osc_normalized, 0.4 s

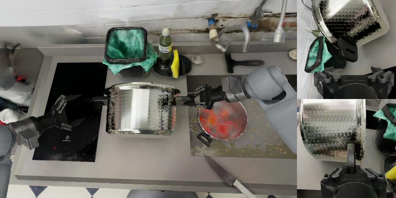R 448 -87 147, 11 70 -71, 99 0 16, 19. L 418 313 167, 59 -60 -54, -65 4 -76, 101. Camera 150 -1 858, 40 7 -91, 3 -100 -7

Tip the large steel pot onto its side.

[0.000, 0.003, 0.000, 0.000, 0.000, 0.000, 1.00, -0.048, -0.106, -0.050, -0.069, -0.792, -0.071, -1.00]
